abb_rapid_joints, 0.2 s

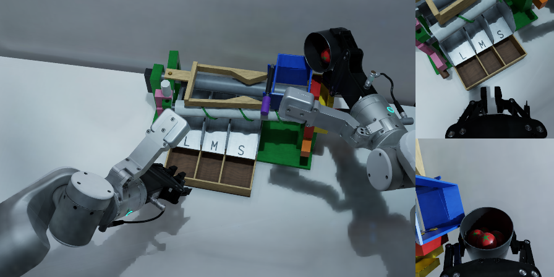R joints 71 33 -74 -66 -3 9 9, 739 -122 243, 89 40 -23, 30 -12 95, 60. L joints -53 45 58 -104 -87 51 31, 534 108 127, 61 -34 -72, -49 -87 0, 11. Camera 103 -15 1043, 48 8 -87, 15 -99 0
T_ROB_R: MoveAbsJ [71.1,33.4,-74.3,-66.0,-2.6,8.8,8.9], vmax, fine, tool0;
T_ROB_R: g_MoveTo 60.3;
T_ROB_L: MoveAbsJ [-53.1,45.2,57.6,-104.0,-87.5,50.6,30.8], vmax, fine, tool0;
T_ROB_L: g_MoveTo 11.5;

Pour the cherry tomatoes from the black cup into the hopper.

T_ROB_R: MoveAbsJ [71.7,33.6,-75.9,-67.2,-5.7,10.1,7.7], vmax, fine, tool0;
T_ROB_R: g_MoveTo 19.0;
